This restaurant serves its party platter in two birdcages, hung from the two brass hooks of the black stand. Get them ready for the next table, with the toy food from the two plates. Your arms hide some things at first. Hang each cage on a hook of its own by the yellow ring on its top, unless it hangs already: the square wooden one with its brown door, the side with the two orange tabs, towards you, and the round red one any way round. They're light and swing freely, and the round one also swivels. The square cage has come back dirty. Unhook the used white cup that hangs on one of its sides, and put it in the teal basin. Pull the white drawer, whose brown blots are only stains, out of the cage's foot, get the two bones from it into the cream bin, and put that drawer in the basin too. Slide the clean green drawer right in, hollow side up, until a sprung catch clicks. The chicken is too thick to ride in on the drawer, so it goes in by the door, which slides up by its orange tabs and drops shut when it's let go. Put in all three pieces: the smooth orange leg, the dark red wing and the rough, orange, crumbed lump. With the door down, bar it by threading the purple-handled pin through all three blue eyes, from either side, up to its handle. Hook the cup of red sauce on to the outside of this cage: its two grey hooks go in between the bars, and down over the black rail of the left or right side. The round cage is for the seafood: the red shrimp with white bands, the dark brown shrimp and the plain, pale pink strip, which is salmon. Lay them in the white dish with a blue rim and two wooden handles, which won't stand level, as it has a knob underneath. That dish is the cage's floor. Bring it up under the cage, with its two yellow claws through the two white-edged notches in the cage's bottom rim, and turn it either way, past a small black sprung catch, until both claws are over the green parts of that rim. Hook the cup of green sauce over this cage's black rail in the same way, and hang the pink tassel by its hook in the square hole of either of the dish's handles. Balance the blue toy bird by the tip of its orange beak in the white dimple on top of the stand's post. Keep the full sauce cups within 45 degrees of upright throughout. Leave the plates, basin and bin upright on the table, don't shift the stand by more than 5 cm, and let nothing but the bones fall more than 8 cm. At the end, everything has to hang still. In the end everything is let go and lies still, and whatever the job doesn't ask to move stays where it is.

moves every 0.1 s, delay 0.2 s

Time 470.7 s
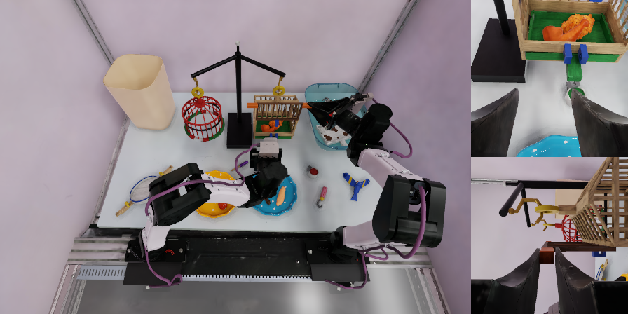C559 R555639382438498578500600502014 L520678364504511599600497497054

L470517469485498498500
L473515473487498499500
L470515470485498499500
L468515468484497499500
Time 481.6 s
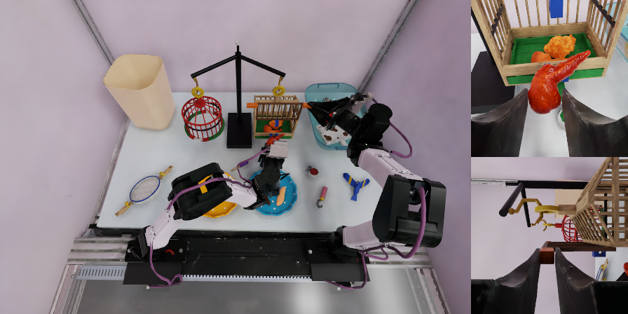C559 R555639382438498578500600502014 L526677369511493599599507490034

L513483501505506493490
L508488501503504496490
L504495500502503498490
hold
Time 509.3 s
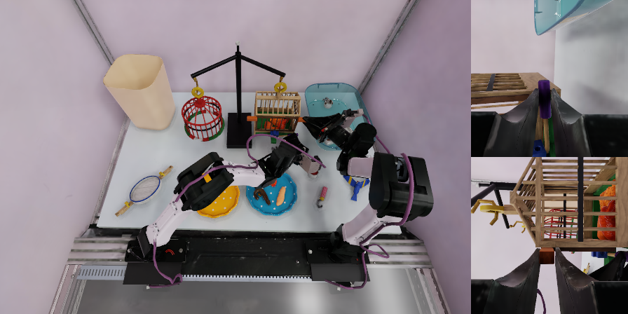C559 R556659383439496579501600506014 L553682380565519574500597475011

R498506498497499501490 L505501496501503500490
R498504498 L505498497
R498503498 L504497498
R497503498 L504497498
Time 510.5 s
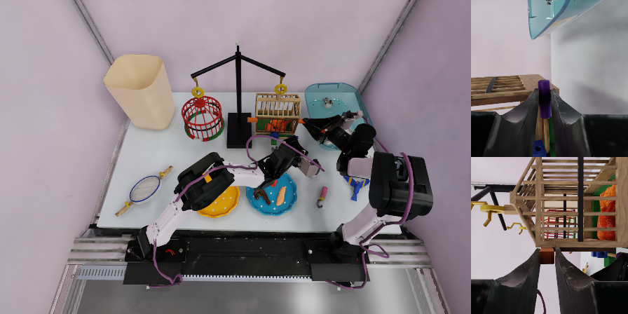C559 R556661383440498580501600504014 L553685379567521571496597475011

R497501498 L503495499501500497490
R497501498 L503496499501500497490
R497501498 L505498498501501497490
R497501498 L507500496501501497490
R497501498 L507501496501500497490
R497500499 L506502498
R499497501 L497518504496495501490
R501497501 L486547510489492508490
R501498501 L486550511488492509490
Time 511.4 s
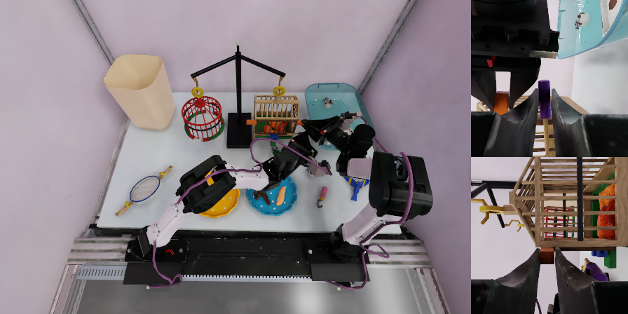C559 R555661383439499579501600503014 L561672375573506569505599486011

R501498501 L486550512488491508490
R500497501 L486550512488491508490
R500498500 L486550511487492509490
R500498500 L486550511487493509490
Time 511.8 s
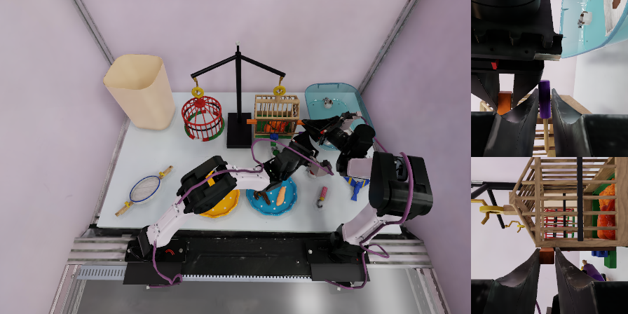C559 R555661383439498579501600503014 L561672375571505570505599487011

R500498500 L486550510487494509490
R500498500 L486550510487494508490
R500498500 L486550510487495508490
R500498500 L486547509487495508490
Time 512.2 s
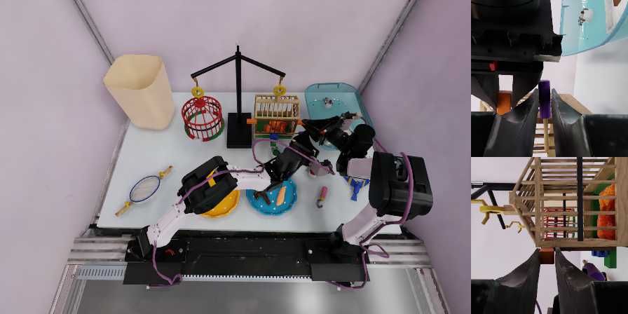C559 R555662383439499579501600502014 L561672375570506571505599487011

R500497501 L486544506488496509490
R501497501 L486540507489496509490
R502497502 L484538508489495510490
R502497502 L484536508490495510490
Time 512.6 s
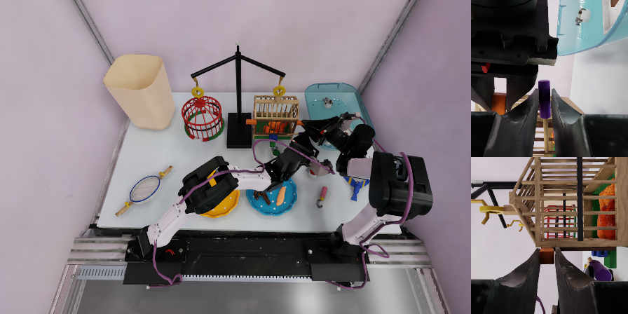C559 R555662382438499578499600500014 L561673376570506571507599485011

R501497502 L484534508490496509490
R501497501 L485532507490496509490
R501497501 L485531506490496509490
R501497501 L486531506491496509490
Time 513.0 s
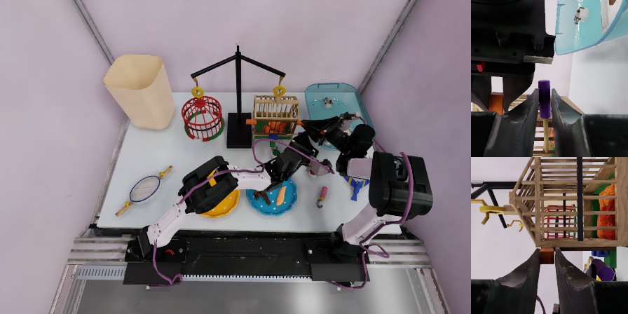C559 R555662382438499578499600500014 L561674376569507572506599485011

R501497501 L486529505491496508490
R501497501 L486529505491496508490
R501497501 L486529505491496508490
R501497501 L487528505492497508490
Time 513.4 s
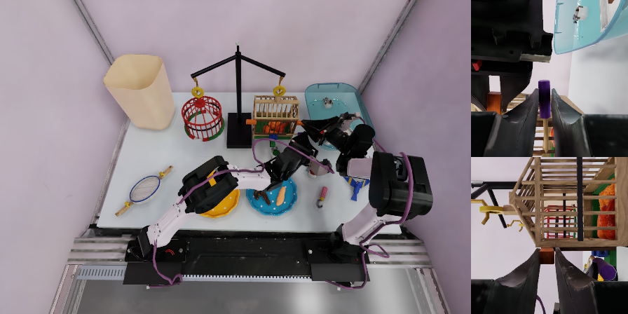C559 R555662382438499578499600500014 L560675376569508572506599484011

R501497501 L489525503493497508490
R501497501 L492520500495499507490
R501497501 L495515498496500505490
R501498501 L498507497498500503490
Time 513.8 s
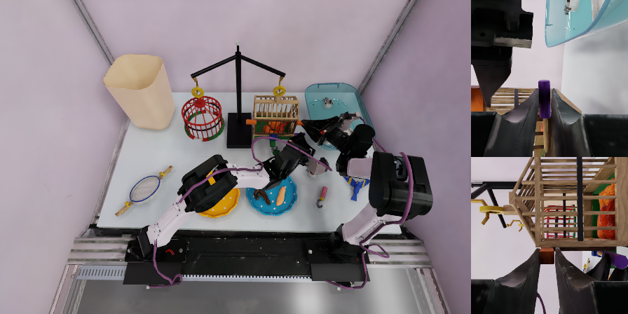C559 R555662382438499579500600501014 L558679378567514573503598479011

R500498500
R500498500 L501494499
R500498500 L502492499
R500498500 L502492499
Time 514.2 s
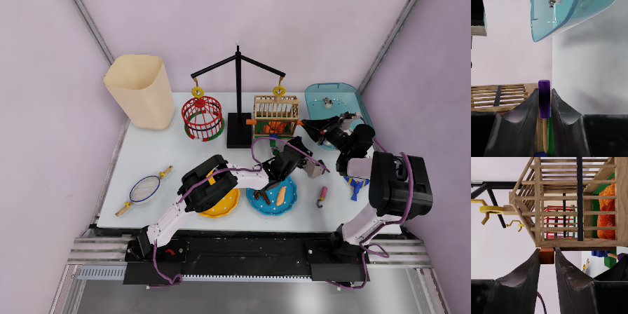C559 R555662383438499579500600501014 L556684378565520573498597475011

R500498500 L502492499
R500498500 L502492499
R500498500 L502492499
L502492500
L502492500
R500498500 L502492500501501499490
L502493499501502499490
L501494499501503500490
L500496499501503501490
L499500499501504502490
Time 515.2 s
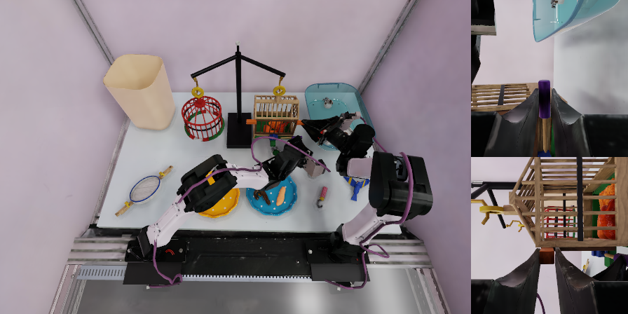C559 R555662383438499579500600501014 L556682378566519573499597476011

L498503498500504503490
L497506499500504503490
L496506501500504503490
L495506502500503503490
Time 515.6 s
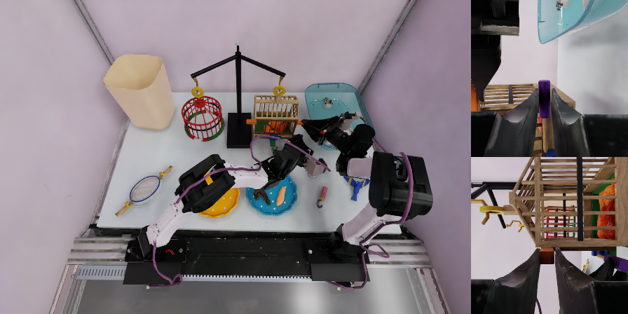C559 R555662383438499579500600501014 L556680377567518572499597476011

L495506503500502503490
L496505502500502503490
L498506501500502503490
L498507501500502503490
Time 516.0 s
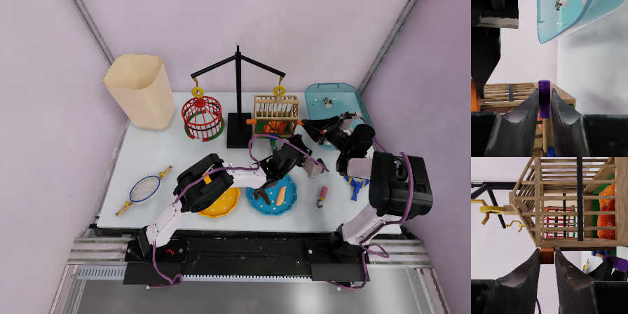C559 R555662383438499579500600501014 L556680377567518571498597476011

L498508501500502503490
L498508501500502503490
L498508501
L499505501
